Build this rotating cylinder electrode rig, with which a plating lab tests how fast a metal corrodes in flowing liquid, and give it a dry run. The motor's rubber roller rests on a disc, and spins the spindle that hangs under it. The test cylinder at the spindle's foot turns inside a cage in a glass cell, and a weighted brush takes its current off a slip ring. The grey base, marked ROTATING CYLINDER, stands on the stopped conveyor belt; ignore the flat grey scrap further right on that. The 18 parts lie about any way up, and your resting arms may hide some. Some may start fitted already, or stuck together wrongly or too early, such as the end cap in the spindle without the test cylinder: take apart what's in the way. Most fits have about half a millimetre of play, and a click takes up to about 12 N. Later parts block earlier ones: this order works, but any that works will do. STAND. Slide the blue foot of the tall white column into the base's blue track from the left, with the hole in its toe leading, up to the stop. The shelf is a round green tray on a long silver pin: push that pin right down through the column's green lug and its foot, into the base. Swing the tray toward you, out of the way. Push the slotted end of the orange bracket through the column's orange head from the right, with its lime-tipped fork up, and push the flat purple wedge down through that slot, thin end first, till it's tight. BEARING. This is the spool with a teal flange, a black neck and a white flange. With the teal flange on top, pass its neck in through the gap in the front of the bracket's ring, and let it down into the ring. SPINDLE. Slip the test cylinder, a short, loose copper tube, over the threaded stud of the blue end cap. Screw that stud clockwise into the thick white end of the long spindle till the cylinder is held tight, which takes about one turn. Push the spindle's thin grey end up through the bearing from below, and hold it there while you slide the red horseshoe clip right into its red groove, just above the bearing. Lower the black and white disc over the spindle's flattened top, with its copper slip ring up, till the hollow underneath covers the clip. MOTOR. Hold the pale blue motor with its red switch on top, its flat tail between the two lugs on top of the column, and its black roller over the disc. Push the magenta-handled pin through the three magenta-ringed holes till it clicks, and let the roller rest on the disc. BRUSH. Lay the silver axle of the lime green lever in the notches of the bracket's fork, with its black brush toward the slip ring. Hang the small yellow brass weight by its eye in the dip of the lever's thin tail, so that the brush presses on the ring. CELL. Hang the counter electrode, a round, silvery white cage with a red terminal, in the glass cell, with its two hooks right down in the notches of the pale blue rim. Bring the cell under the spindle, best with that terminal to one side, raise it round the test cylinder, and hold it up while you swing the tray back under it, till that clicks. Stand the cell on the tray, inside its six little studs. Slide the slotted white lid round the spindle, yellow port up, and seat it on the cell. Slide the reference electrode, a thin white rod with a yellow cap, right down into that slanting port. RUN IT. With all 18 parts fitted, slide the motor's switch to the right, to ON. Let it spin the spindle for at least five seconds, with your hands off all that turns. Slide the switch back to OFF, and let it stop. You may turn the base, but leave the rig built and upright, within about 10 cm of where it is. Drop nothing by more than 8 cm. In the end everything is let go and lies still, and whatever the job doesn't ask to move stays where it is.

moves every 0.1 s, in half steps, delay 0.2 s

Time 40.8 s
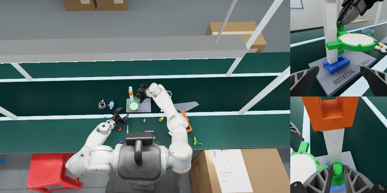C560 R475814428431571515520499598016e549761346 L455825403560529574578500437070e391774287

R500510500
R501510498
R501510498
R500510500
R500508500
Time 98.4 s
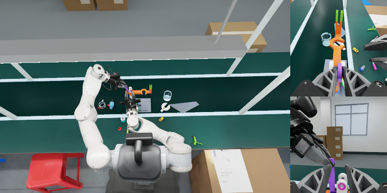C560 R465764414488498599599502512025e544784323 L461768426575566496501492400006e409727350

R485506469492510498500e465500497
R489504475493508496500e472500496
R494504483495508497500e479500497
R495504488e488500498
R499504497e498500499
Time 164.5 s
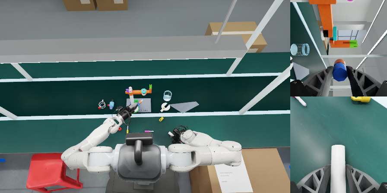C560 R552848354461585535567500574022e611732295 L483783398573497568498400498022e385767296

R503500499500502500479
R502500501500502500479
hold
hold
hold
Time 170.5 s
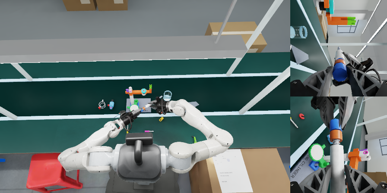C560 R503781395418547532469416545022e605741312 L490781383581496558497400498022e382763293

R496500495
R494500494
R490500492
R489500491
R500500500
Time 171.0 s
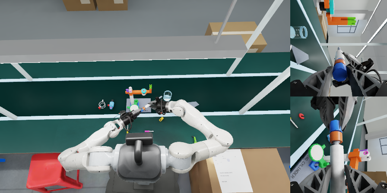C560 R503781395419547533469416545022e605741312 L490781383581497559497400498022e382763293

R500500500500500500490
hold
hold
hold
hold
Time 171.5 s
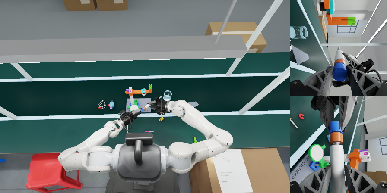C560 R502781395418547533469416545022e605741313 L490781383581497559497400498021e382763293

R500500500499500502490 L501496498498500503490
R500500500497500505490 L500496500494500506490
R500502500491502511490 L502492501492500510490
R501504498490500515490 L502494501490500513490
R501504498489500517490 L502492501489500517490
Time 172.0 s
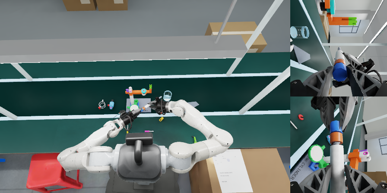C560 R503781395417545532473416547022e605741312 L490780383581502559501400502021e381762293

R498506499487500516490 L499492502488500518490
R498506499488500518490 L499492502489500517490
R498506499488500518490 L499492502489500517490
R500506500487500516490 L499494502489500517490
R499504502490500515490 L499492502491498516490
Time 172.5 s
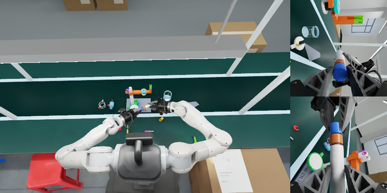C560 R502783394411536527485419556022e604743312 L491779383580520557516402512021e380759296

R499506502490502513490 L499494502492498514490
R500504500491502511490 L499494502491500511490
R500504500493500508490 L499496502493500508490
R499502502494500506490 L499496502496500507490
hold
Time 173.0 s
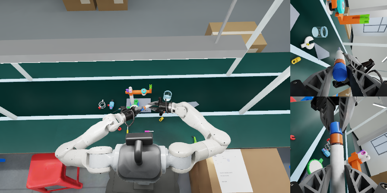C560 R502783394407528525493422562022e603745313 L491777384577532555526405519021e380757300

hold
hold
hold
L499502502511504509490
L501504503524510518490
L501504503536516527490
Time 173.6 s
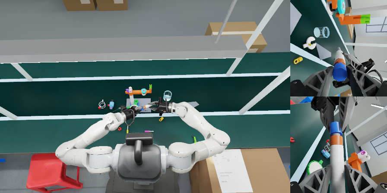C560 R502783394407527525494423563022e603745313 L491777384576534555530406516021e380757301

L499502502542520532490
L500502500555526542490
L500502500569532549490
L500502500572534551490
L500500500572532551490
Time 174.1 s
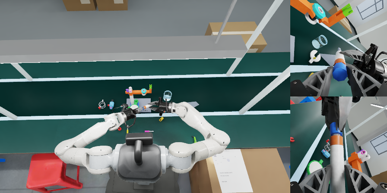C560 R502783394407527525495423563022e603745313 L492777384576534555558427465021e379755303

L500500500569532552490e498496503
L500500500569532552490e498496503
L502500501570534550490
L500500500572534551490
L500502500572534551490
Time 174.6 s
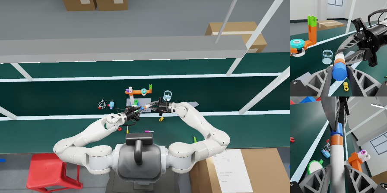C560 R502783394407527525494423564022e603745313 L492777384576535555558500419021e378751304

L501502498572534551490
L500502500570532550490
L500502500570532550490
L502502501569534552490
L502502501571534553490
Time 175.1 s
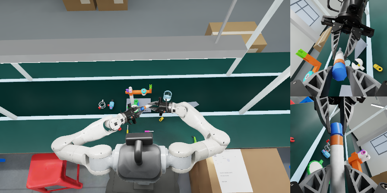C560 R502783394407527525494423563022e603745313 L492777384576535555514574434021e377747307

L501502498572534551490e500498500
L501502498570534550490e499500497
L500502500570534550490
L500502500569534552490
L501502498571534553490
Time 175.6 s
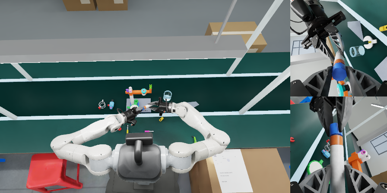C560 R502783394407527525494423564022e603745313 L492777385575535555458591499021e376744308

L500502500572534551490
L500504500570534550490
L500502500569534552490
L500502500569534552490
L500502500572534551490e500500500
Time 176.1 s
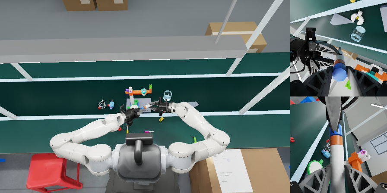C560 R502783394407527525494423564022e603745313 L492777385575535556434538565021e376742309

L500504500562528546490e500502500
L500504500550524537490
L500504500537518528490
L498504499523512520490
L498504499510506510490
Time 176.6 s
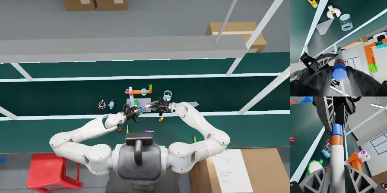C560 R502783394407527525494423564022e603745313 L492777385576534556451474583021e376741310

hold
L498504499
L498504499
L497504501
L499504502
hold
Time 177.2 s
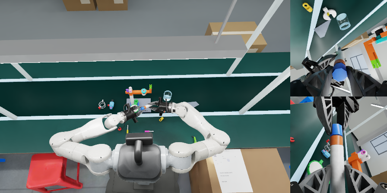C560 R502783394407527525494423564022e603745313 L492777385576534555454468583021e376740310

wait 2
L498502499500500500516
L497500498500500500516
L497500498500500500513
R505502503
R503502502
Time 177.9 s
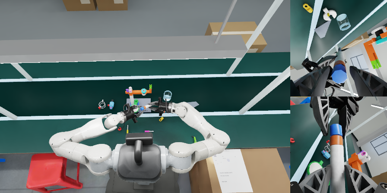C560 R502783394407527524494423563022e603746313 L492778385576535555454468583036e376740310

R503502502
R503502502
R503502502
hold
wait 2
L500500500485494490500
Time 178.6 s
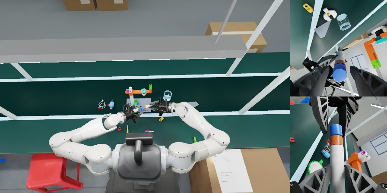C560 R502783394407527525494423563022e603745313 L492777384576535555454468583036e375740310

L500500500472488480500
L499500502463482472500
L500500504456478469500
L501500503439472457500
L499498502427466446500
L499500502424464444500
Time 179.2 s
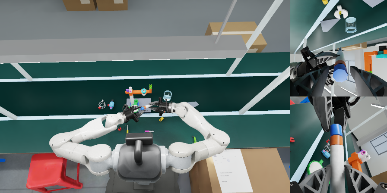C560 R502783394407527525494423563022e603745313 L492777384576535555437518576036e376742309

L500500500421464445500
L500500500421464445500
L500500500421464445500e505526487
L501502498423464446500e508528486
L501502498424464444500
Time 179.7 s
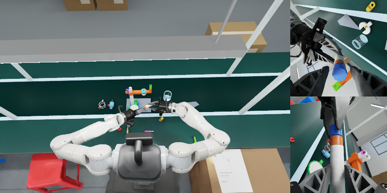C560 R502783394407527525494423563022e603745313 L492777384576535555451586512036e376746307

L503500499422466443500
L502498501422466443500
L500498500423464446500
L500500500423464446500
L503498499433470452500
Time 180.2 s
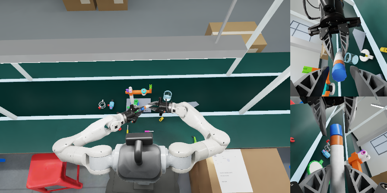C560 R502783394407527525494423563022e603745313 L492778384576536554508578438036e378752304

L502500501444474457500e515536481
L500500500459480471500e514532483
L500502500470486479500
L502496501488494489500
hold
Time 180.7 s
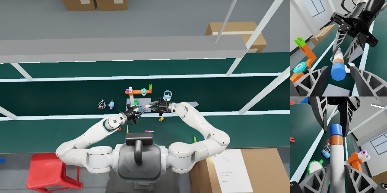C560 R502783394407527525494423563022e603745313 L492778384576535554544533416036e380758301

hold
hold
L500500504497496494500
L500502509494494490500
L501504507497496494464
L500500504499498497464
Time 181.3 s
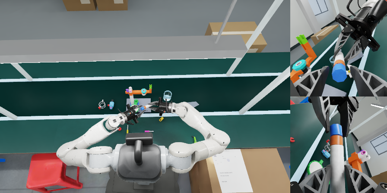C560 R502783394407527525494423563022e603745313 L492778385577533555548528417036e381759300

L500500500500500500478
L500500500500500500479
L500500500500500500479
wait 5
L500500500510504508490
L500500500517508514490
L499498502526510519490
L499498502531512522490
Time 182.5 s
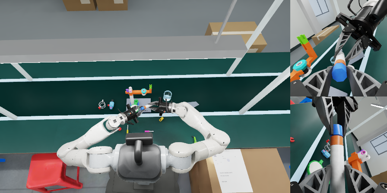C560 R502783394407527525495423563022e603745313 L492778385576533556545535418021e381759300

L500500500541518529490
L502500501549522536490
L502500501552522538490
L500500500552522538490
L500500500552522538490
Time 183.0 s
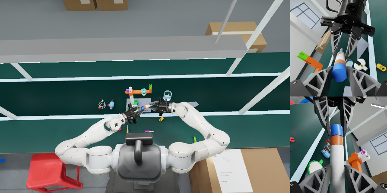C560 R502783394407527525494423563022e603745313 L492778385576533556515575435021e379755303

L499500502552522538490
L499500502551522540490
L499500502551522540490
L502500501552522538490
L499500502552522538490e499498502
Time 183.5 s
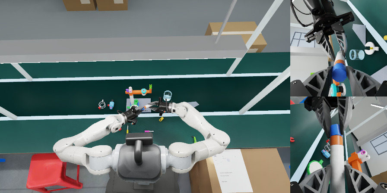C560 R502783394407527525494423563022e603745313 L492778385576533556474594480021e378751305

L499500502552522538490
L499500502552522538490
L501500503552522538490
L502500501552522538490
L500500500552522538490
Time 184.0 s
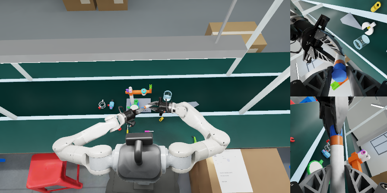C560 R502783394407527525494423563022e603745313 L493778385576532556443575534021e377749306

L500500500552522538490
L500500500500500500490
L500500500500500500490
L500500500515506510490
L501500498506502506490
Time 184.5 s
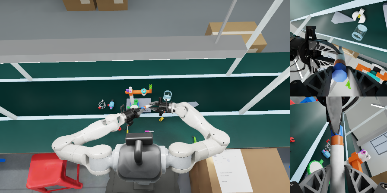C560 R502784394407527525494423564022e603745313 L493777385576532556436550558021e377748307

hold
hold
hold
hold
R500500500502500501520 L500500500497500496490
